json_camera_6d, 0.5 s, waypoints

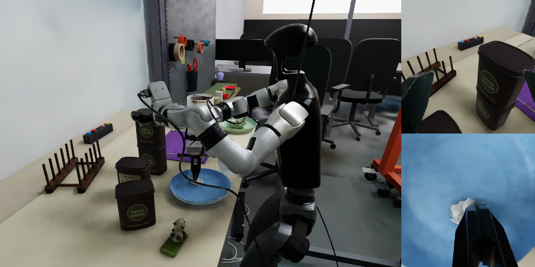R -16 141 896, -4 99 -16, -100 -3 6, 0. L -156 -63 806, -57 -13 81, 81 -24 53, 85. Camera 506, 0 -92 -38
{"right": {"position": [-0.016, 0.141, 0.896], "rotation": [-0.056, -0.162, -0.985, -0.998, -0.033, 0.062], "gripper": 0.000}, "left": {"position": [-0.156, -0.063, 0.806], "rotation": [-0.126, -0.963, -0.239, 0.811, -0.239, 0.534], "gripper": 0.085}}

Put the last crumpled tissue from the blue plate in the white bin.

{"right": {"position": [-0.013, 0.106, 0.915], "rotation": [-0.092, -0.132, -0.987, -0.995, -0.029, 0.097], "gripper": 0.040}, "left": {"position": [-0.156, -0.063, 0.806], "rotation": [-0.125, -0.963, -0.240, 0.811, -0.238, 0.534], "gripper": 0.085}}
